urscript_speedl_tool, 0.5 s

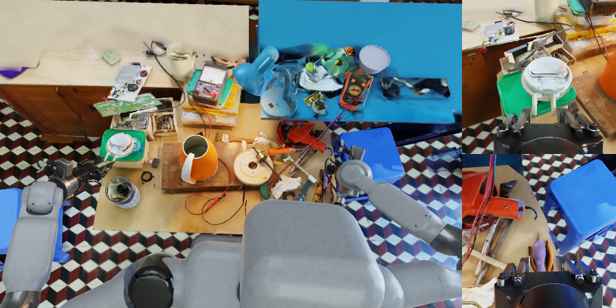R 415 1140 387, 12 93 35, 94 0 -33, 40. L -428 1065 399, 28 71 65, 92 0 -40, 38. Camera 1258, 1 93 37, 100 -2 0

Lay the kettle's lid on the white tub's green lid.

speedl(in_tool([0.000, 0.000, 0.000, 0.00, 0.00, 0.00]), a=5) # right
rq_move(138) # right
speedl(in_tool([-0.022, -0.059, 0.091, 0.00, 0.01, 0.00]), a=5) # left
rq_move(192) # left
